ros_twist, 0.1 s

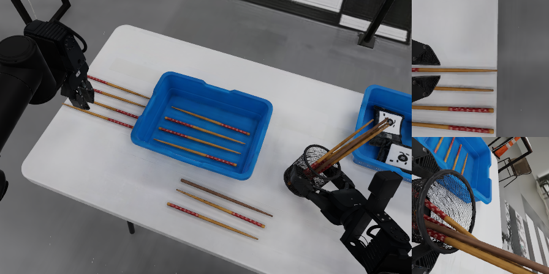R 515 -55 94, 64 66 -41, 55 -75 -36, 86. L 474 543 63, 0 0 -100, 100 6 0, 17. Camera 136 43 835, 42 18 -89, 40 -92 0

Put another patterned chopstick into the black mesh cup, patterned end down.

right_twist: {linear: {x: 0.000, y: 0.000, z: 0.000}, angular: {x: 0.00, y: 0.00, z: 0.00}}
right_gripper: {position: 0.045}
left_twist: {linear: {x: 0.006, y: 0.002, z: -0.088}, angular: {x: 0.00, y: 0.00, z: 0.00}}
left_gripper: {position: 0.017}
